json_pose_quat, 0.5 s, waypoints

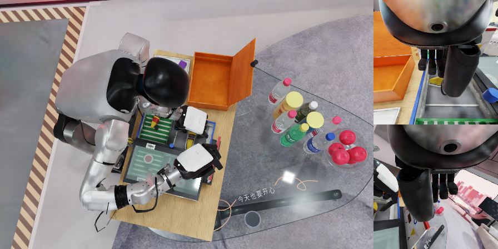R 302 -140 377, 53 -1 -85, 45 85 28, 38, tips 6 85 207, -10 174 199, -14 78 131, -32 79 122, -52 87 115. L 207 -4 217, -16 -38 -91, -98 17 10, 44, tips -55 -87 193, -71 -181 185, -50 -79 119, -66 -79 108, -83 -83 96. Camera 234 -315 1457, -4 27 -96, 99 16 0
{"right": {"position": [0.302, -0.140, 0.377], "rotation": [0.265, 0.267, 0.923, 0.074], "gripper": 0.038, "thumb": [0.006, 0.085, 0.207], "index": [-0.010, 0.174, 0.199], "middle": [-0.014, 0.078, 0.131], "ring": [-0.032, 0.079, 0.122], "little": [-0.052, 0.087, 0.115]}, "left": {"position": [0.207, -0.004, 0.217], "rotation": [0.186, 0.638, -0.742, 0.094], "gripper": 0.044, "thumb": [-0.055, -0.087, 0.193], "index": [-0.071, -0.181, 0.185], "middle": [-0.050, -0.079, 0.119], "ring": [-0.066, -0.079, 0.108], "little": [-0.083, -0.083, 0.096]}}

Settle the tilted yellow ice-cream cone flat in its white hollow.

{"right": {"gripper": 0.041, "little": [-0.051, 0.087, 0.115]}, "left": {"position": [0.209, 0.001, 0.199], "rotation": [0.171, 0.654, -0.735, 0.059], "gripper": 0.053, "index": [-0.071, -0.180, 0.185]}}
